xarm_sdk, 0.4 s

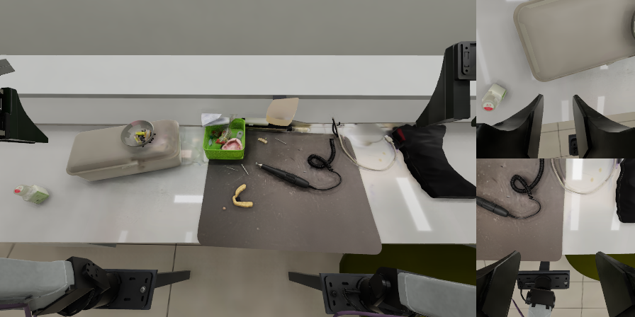R 276 -359 311, 48 -1 -88, 0 -100 1, 87. L 302 470 209, 47 -14 -87, -5 -99 13, 34. Camera 55 -5 558, 49 2 -87, 2 -100 -1
right.set_servo_cartesian([275.8, -358.9, 310.9, 179.1, -28.8, 0.5])
right.set_gripper_position(850)
left.set_servo_cartesian([302.2, 469.6, 208.7, 171.2, -28.1, 1.2])
left.set_gripper_position(332)

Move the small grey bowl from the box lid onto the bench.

right.set_servo_cartesian([275.8, -358.8, 310.9, 179.1, -28.8, 0.6])
left.set_servo_cartesian([352.1, 358.6, 184.6, 155.4, -19.5, 9.7])
left.set_gripper_position(324)
